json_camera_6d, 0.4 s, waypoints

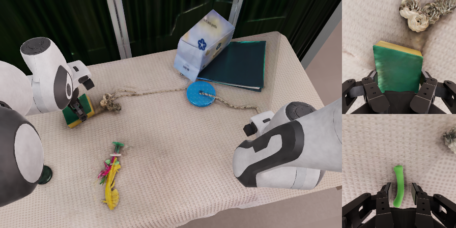R 271 150 854, 0 46 89, 93 -34 17, 36. L -318 -12 942, 1 46 89, 62 70 -36, 67. Camera 851, 0 -46 -89
{"right": {"position": [0.271, 0.150, 0.854], "rotation": [-0.377, -0.821, 0.428, 0.926, -0.336, 0.170], "gripper": 0.036}, "left": {"position": [-0.318, -0.012, 0.942], "rotation": [0.784, -0.554, 0.281, 0.621, 0.695, -0.362], "gripper": 0.067}}

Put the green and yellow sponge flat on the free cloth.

{"right": {"position": [0.282, 0.117, 0.794], "rotation": [-0.376, -0.821, 0.430, 0.927, -0.334, 0.172], "gripper": 0.036}, "left": {"position": [-0.275, -0.027, 0.874], "rotation": [0.783, -0.550, 0.289, 0.622, 0.696, -0.360], "gripper": 0.027}}
